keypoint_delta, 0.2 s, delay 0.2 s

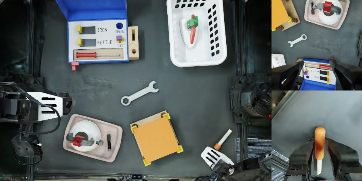R 294 841 -220, -1 100 0, -78 -1 63, 20. L -208 576 -7, 26 97 -1, -97 26 0, 54. Camera 857, -1 100 4, 100 1 0

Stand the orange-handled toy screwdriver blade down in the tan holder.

R500471500485501513515501488 L500500500504499500496501500
